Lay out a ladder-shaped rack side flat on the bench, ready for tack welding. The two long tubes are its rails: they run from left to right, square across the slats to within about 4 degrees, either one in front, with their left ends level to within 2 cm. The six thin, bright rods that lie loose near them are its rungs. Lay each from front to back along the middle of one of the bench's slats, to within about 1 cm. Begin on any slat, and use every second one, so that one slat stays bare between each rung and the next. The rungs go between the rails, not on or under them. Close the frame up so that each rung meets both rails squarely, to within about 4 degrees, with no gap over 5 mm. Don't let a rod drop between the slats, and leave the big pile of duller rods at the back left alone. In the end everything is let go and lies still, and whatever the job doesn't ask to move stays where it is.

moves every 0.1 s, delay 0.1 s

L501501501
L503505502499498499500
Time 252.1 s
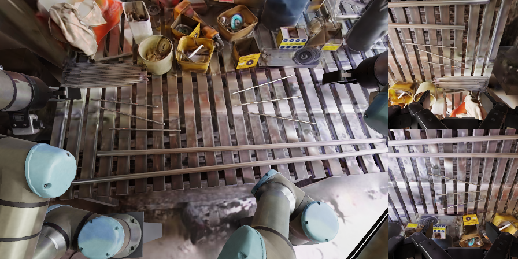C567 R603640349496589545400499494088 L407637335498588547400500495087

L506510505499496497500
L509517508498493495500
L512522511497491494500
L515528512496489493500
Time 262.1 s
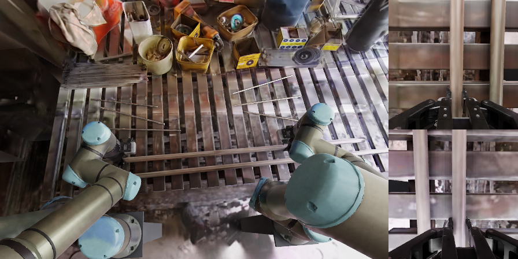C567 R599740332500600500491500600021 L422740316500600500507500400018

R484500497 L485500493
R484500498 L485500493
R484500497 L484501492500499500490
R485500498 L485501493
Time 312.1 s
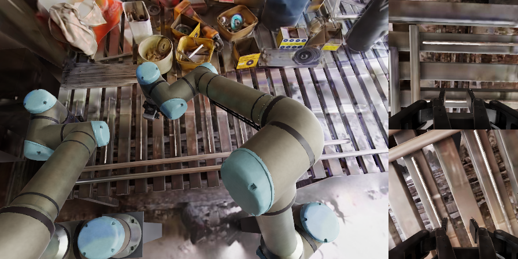C567 R467726364500600499405500531040 L387723333500600500490500600039

R613491556500515500500
R626491551501517500500
R637492541501518500500
R644493529500519500500
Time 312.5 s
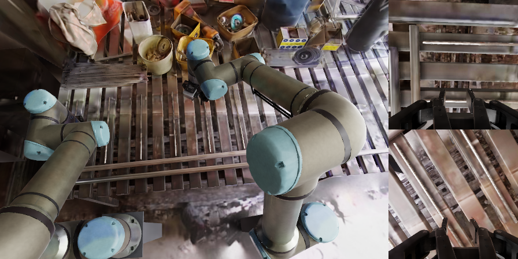C567 R508723384500600500412500548040 L387723333500600500490500600039

R649494515500520500500
R649496500500521500500
R646498484501521500500
R640499470500521500500
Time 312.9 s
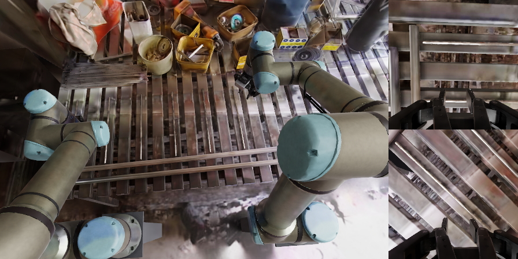C567 R562721388500600500427500569040 L387723333500600500490500600039

R631501456500521500500
R619503446500521500500
R606505436500520500500
R592506432500520500500
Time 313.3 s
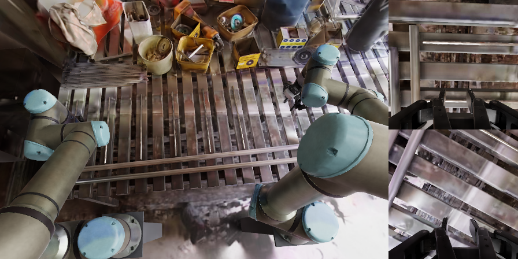C567 R608722371500600500448500585040 L387723333500600500490500600039

R577507429500519500500
R563508430500518499500
R551509433500516499500
R540509438500515499500
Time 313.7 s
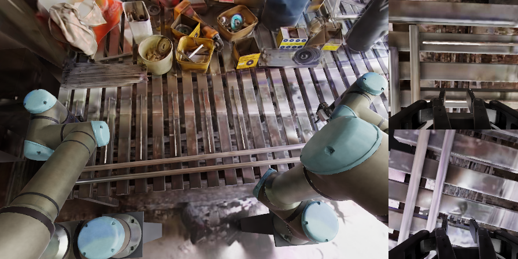C567 R635724346500600500469500595040 L387723333500600500490500600039

R530509444500513500500
R521508452500511500500
R514507462500509500500
R509505473501507500500
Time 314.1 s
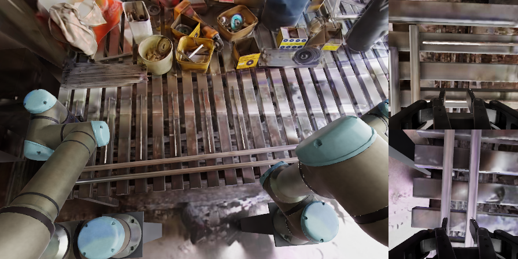C567 R646728327500600500485500599040 L387723333500600500490500600039

R505503484500504500500
R502502493
R500501498
hold
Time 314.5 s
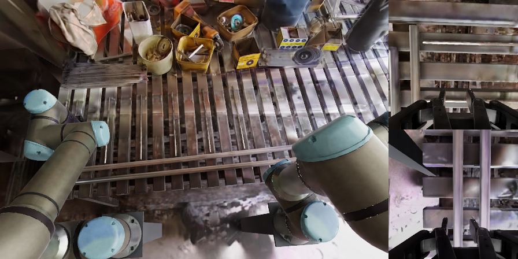C567 R647728321500600500490500600040 L387723333500600500490500600039

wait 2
L503500501
L512501505
L526501511
L542502515
L555503517
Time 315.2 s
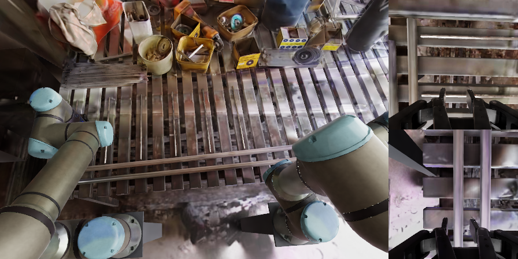C567 R647729321500600500490500600040 L392723336500600500490500600039

L567504517
L578504515
L587505509
L593505502
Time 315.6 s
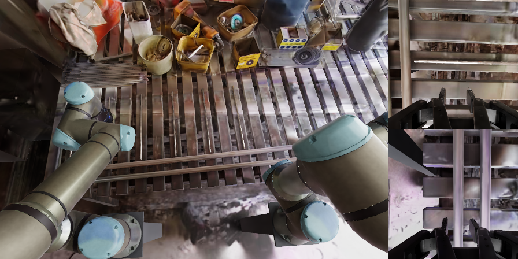C567 R647729321500600500490500600040 L417724342500600500490500600039

L597505494
L599505485
L597506476
L593506467
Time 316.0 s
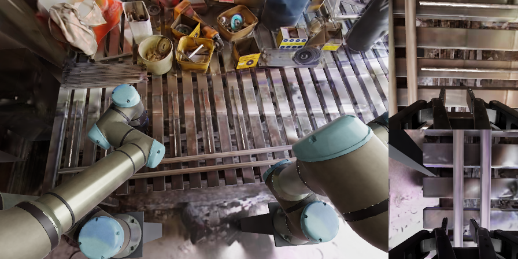C567 R647729321500600500490500600040 L451726339500600500490500600039

L587505461
L580504455
L570504453
L560504453
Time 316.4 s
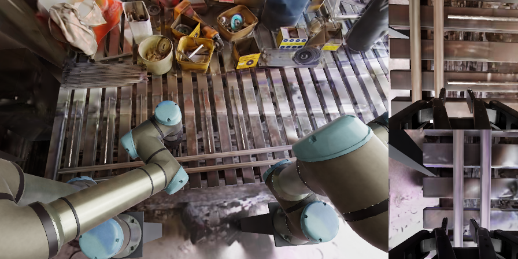C567 R647729321500600500490500600040 L482727325500600500490500600039

L549504456
L538503462
L526503470
L516501482
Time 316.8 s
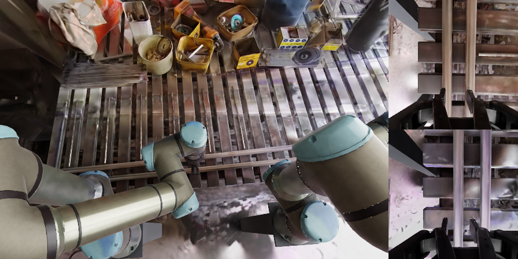C567 R647729321500600500490500600040 L499728310500600500490500600039

L507501492
L502500498
hold
hold
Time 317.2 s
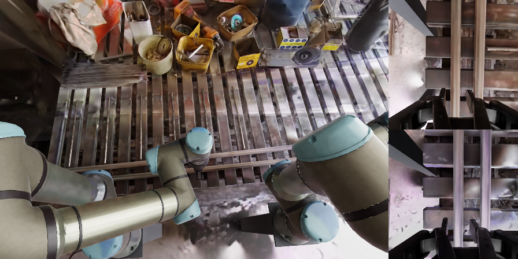C567 R647729321500600500490500600040 L501729307500600500490500600039

hold
R500506501 L500506500
R500512501 L500512500
R499517501 L500517501
R499515501 L499516501
R499515501 L499516501
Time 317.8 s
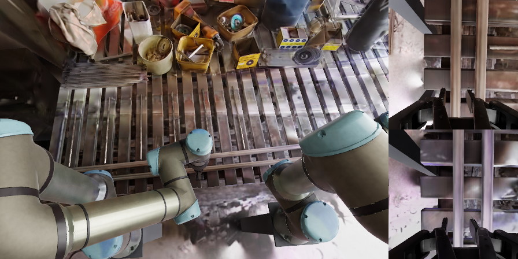C567 R647733321500600500490500599040 L502732307500600500490500600038

R500516501 L499516500
R500518500 L499517500
R500516500 L499516500
R499512500 L499513500
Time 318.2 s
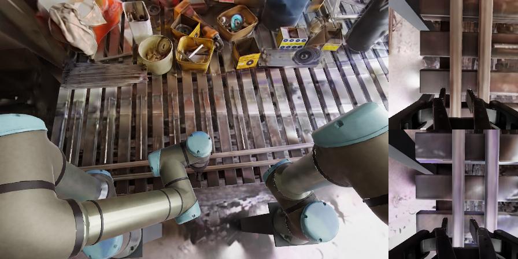C567 R647738322500600500490500599040 L502738307500600500490500600038

R500509500 L499509500
R500506500500500500494 L499506500500500501495
R500504500500500500494 L499504500500500501495
R500501500500500500461 L499502500500499500461
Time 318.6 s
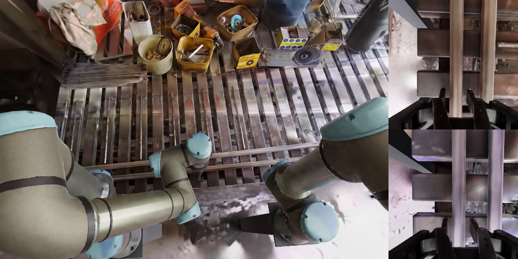C567 R647741322500600500490500599037 L502741307500600500490500600036

R500501500500500500466 L500500500500500500466
R500500500500500500468 L500500500500500500467
R500500500500500500479 L499500500500500500478
R497497498500500501479 L499499500500500500478
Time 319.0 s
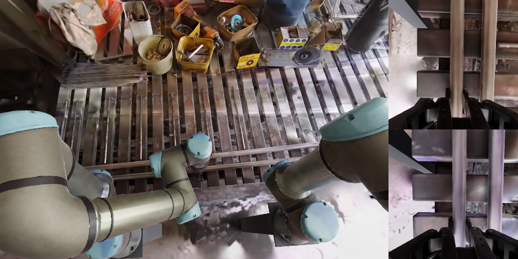C567 R647741321500600500490500599021 L502741307500600500490500600021

R500500500500500500479 L500500500500500500478
R500500500
hold
hold
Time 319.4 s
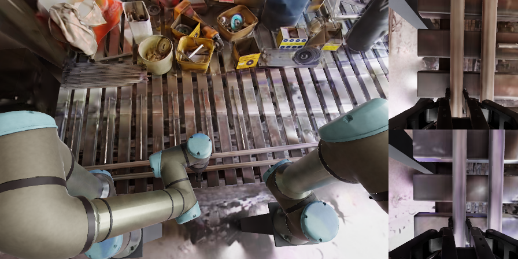C567 R647741321500600500490500599021 L502741307500600500490500600021

hold
hold
L500499500
R500500501
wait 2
R501491501 L501491500
R501482501 L500482500
R500475504 L500475503
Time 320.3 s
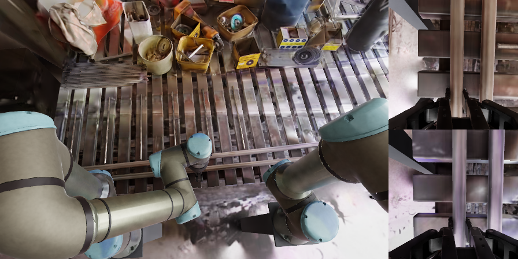C567 R647740321500600499490501599021 L502739307500600500490500600021

R499475506 L499476506
R497476517 L497477518
R495476526 L494477527
R493477534 L492477534
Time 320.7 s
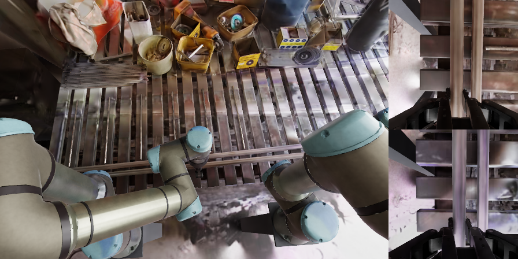C567 R647731325500600500490500599021 L501731310500600500490500600021

R492478535 L492477534
R493478535 L492478534
R493478535 L492478535
R493478534 L492479535
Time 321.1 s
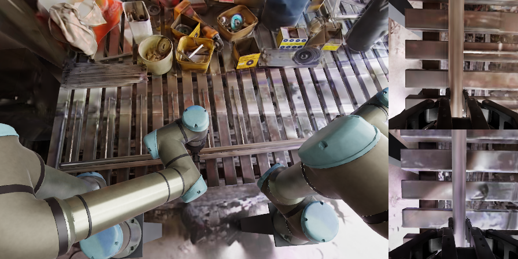C567 R644723338500600500490500599021 L498723323500600500490500600021

R492478534 L491479535
R493479532 L492480532
R493480530 L492481530
R496488518 L495489518
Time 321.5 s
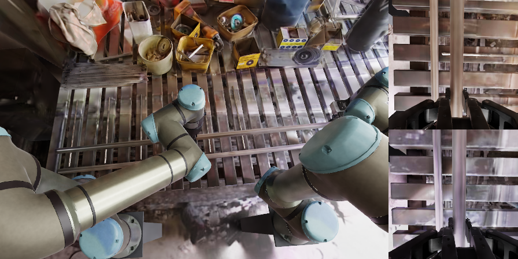C567 R641715350500600500490500599021 L496715335500600500490500600021

R498495508 L497496508
L500501500
hold
R499502505 L498502506
R498504511 L497504511
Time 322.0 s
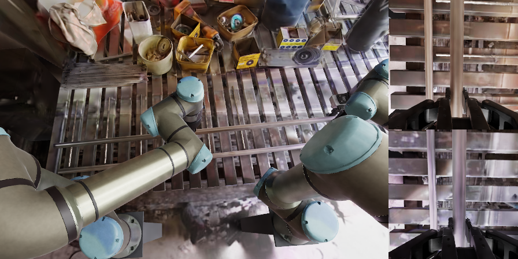C567 R641713353500600500490500599021 L495713338500600500490500600021

R497505516 L496505516
R497504516 L497505516
R498503513 L497503513
R498503513 L498503513
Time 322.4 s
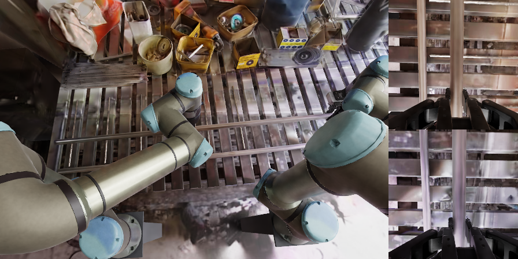C567 R639715358500600499490500599021 L494715343500600500490500600021

R498504514 L497504514
R497504516 L497505517
R497505516 L497505517
R498504516 L497504516
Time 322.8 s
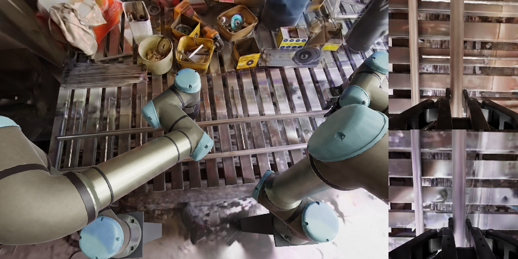C567 R638717363500600500490500599021 L493716348500600500490500600021

R497505516 L497504516
R497504516 L497504516
R498504513 L497504513
R498503513 L497504513
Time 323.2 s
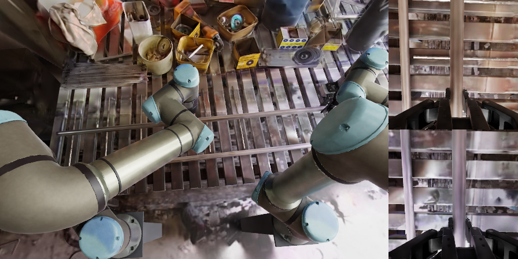C567 R637718368500600500490500599021 L492718353500600500490500600021

R498504513 L497504514
R497504516 L497504517
R497505516 L497504516
R497504516 L496504516
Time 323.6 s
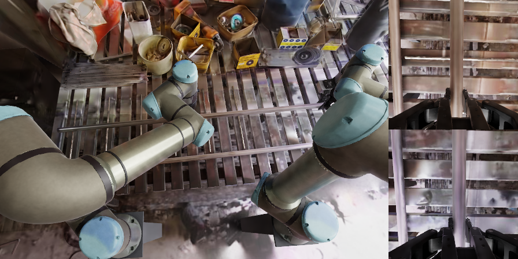C567 R636720373500600499490500599021 L490720358500600500490500600021

R497505516 L497505516
R497504516 L497505517
R498504513 L497504514
R498504513 L497503514
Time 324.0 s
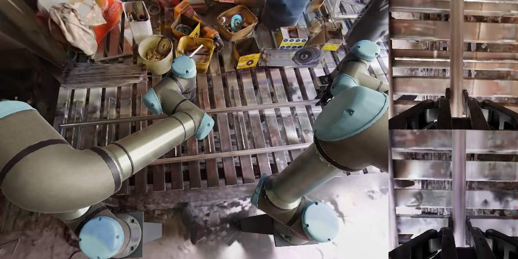C567 R635722379500600500490500599021 L489721363500600500490500600021

R498504514 L497504514
R497504516 L497505516
R497504516 L497505516
R497505516 L496504516
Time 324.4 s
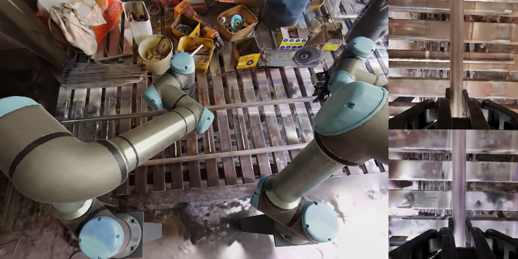C567 R634723384500600500490500599021 L488723368500600500490500600021

R497505516 L497504517
R497505516 L496505517
R498504513 L497504513
R498504513 L497504513
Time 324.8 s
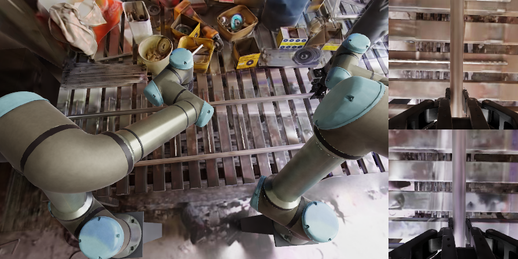C567 R633725389500600500490500599021 L487725374500600500490500600021

R498504513 L497504514
R497504516 L496505517
R497505516 L496505516
R497505516 L496504516
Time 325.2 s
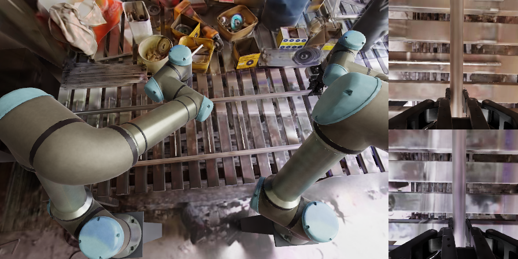C567 R632726394500600500490500599021 L486726379500600500490500600021

R497505515 L496505516
R497504515 L496505516
R497504512 L497504513
R497504513 L497504513
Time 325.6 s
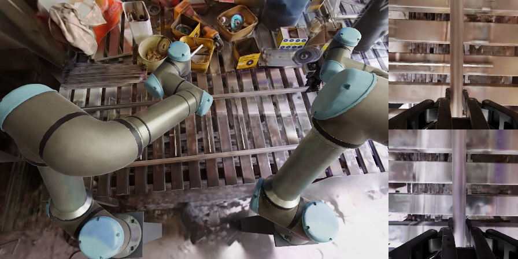C567 R631728400500600500490500599021 L485728384500600500490500600021

R497505513 L496504514
R497505515 L496505516
R497505515 L496505516
R497505516 L496505516
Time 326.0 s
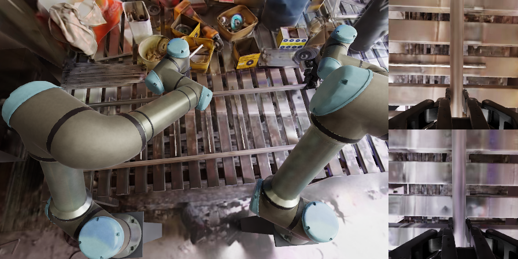C567 R630730405500600500490500599021 L484730389500600500490500600021

R497505516 L496505516
R497505515 L496505516
R497504512 L497504513
R497504512 L496504513
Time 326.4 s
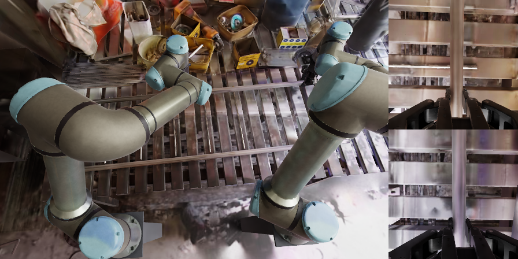C567 R629731410500600500490500599021 L483731395500600500490500600021

R497504513 L496504514
R497505515 L496505516
R497505515 L496505516
R496505515 L496505516
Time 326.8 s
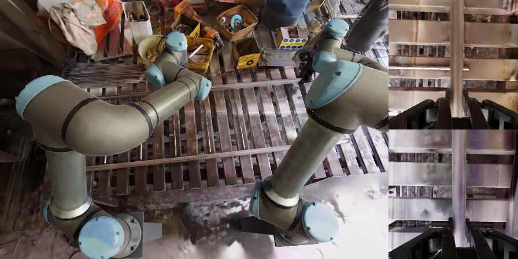C567 R627733415500600500490500599021 L482733400500600500490500600021

R496505516 L496505516
R496506516 L496505516
R497505512 L496504513
R498507510 L497506511
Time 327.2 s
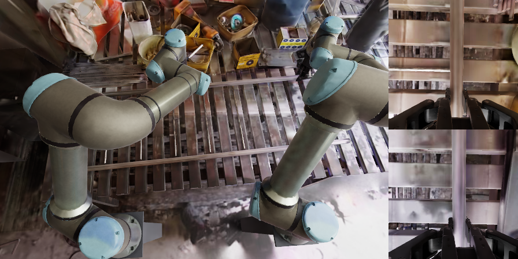C567 R626735421500600500490500599021 L481735405500600500490500600021

R498509509 L497509510
R498512511 L497512511
R498512512 L497513512
R498510510 L498510510
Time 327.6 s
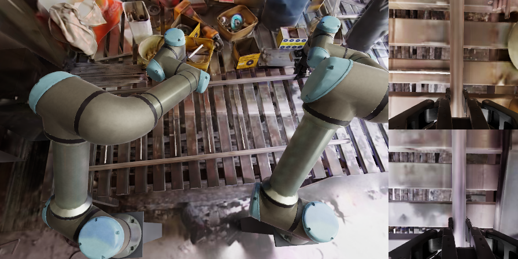C567 R625738424500600499490501599021 L480738409500600500490500600021

R499507506 L498507506
R500505502 L499504502
R500503500 L499503501
R500503500 L499503501
